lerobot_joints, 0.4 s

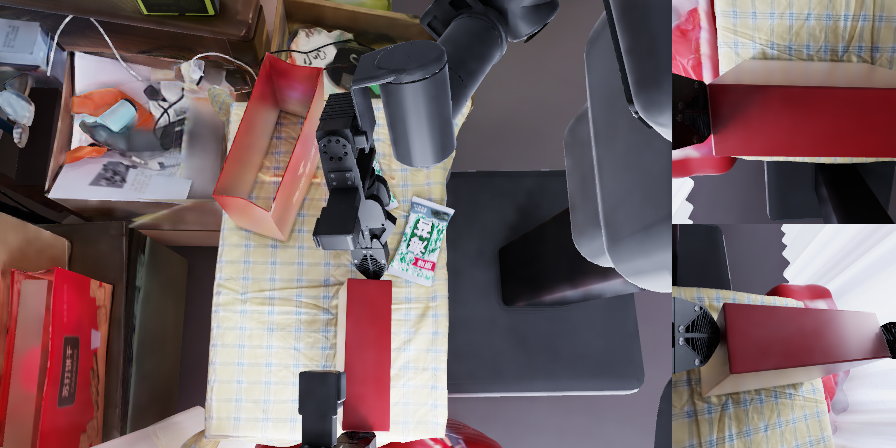R joints -10 -17 49 -126 42 72 89, 237 67 170, -22 57 -79, 96 -3 -29, 0. L joints -31 77 -56 -130 0 48 -77, 246 298 176, -29 -16 -95, -96 0 29, 0. Camera 285 179 965, 0 -22 -97, -100 -2 0
{"right_j1.pos": -10.4, "right_j2.pos": -16.7, "right_j3.pos": 49.4, "right_j4.pos": -125.6, "right_j5.pos": 41.9, "right_j6.pos": 72.0, "right_j7.pos": 88.7, "right_grip.pos": 0, "left_j1.pos": -31.3, "left_j2.pos": 77.3, "left_j3.pos": -56.2, "left_j4.pos": -130.3, "left_j5.pos": -0.3, "left_j6.pos": 48.2, "left_j7.pos": -76.9, "left_grip.pos": 0}

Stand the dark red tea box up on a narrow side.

{"right_j1.pos": -10.5, "right_j2.pos": -21.3, "right_j3.pos": 46.4, "right_j4.pos": -126.3, "right_j5.pos": 32.4, "right_j6.pos": 69.4, "right_j7.pos": 85.4, "right_grip.pos": 26, "left_j1.pos": -32.0, "left_j2.pos": 78.8, "left_j3.pos": -55.4, "left_j4.pos": -126.4, "left_j5.pos": 3.8, "left_j6.pos": 41.2, "left_j7.pos": -77.1, "left_grip.pos": 13}
